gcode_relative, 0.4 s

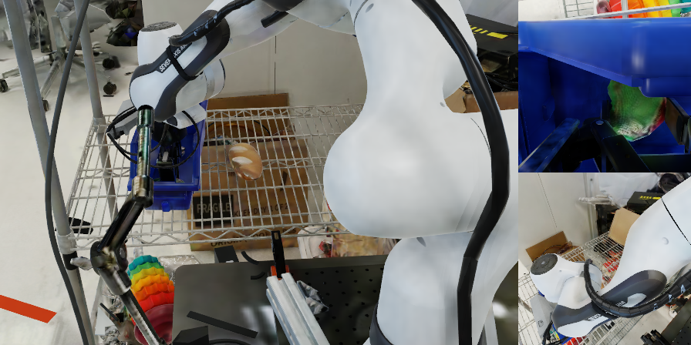R 607 355 21, -1 1 -100, 100 -3 -1, 50. Camera -456 200 713, 85 -3 -53, -3 -100 0

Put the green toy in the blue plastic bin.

G91 G1 X-0.3 Y-0.3 Z-0.2 A0.0 B0.0 C0.0 S10.5
